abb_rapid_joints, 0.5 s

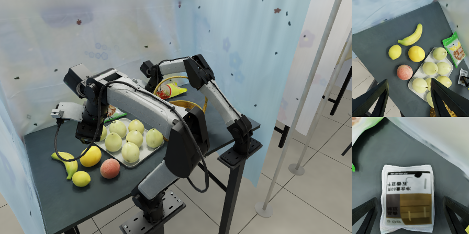R joints 6 144 122 -40 -12 -23, 585 -126 41, 42 26 -87, 53 -85 0, 97. L joints 17 58 70 -69 0 -39, 231 299 260, 52 15 -84, 73 -58 35, 65. Camera -384 459 719, 62 -53 -58, -65 -76 -1
T_ROB_R: MoveAbsJ [6.5,143.8,121.6,-40.4,-12.5,-22.6], vmax, fine, tool0;
T_ROB_R: g_MoveTo 97.3;
T_ROB_L: MoveAbsJ [16.8,58.2,69.7,-68.6,0.2,-39.4], vmax, fine, tool0;
T_ROB_L: g_MoveTo 64.6;

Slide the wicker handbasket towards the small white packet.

T_ROB_R: MoveAbsJ [6.1,139.5,117.8,-41.0,-12.6,-23.0], vmax, fine, tool0;
T_ROB_R: g_MoveTo 98.2;
T_ROB_L: g_MoveTo 64.0;
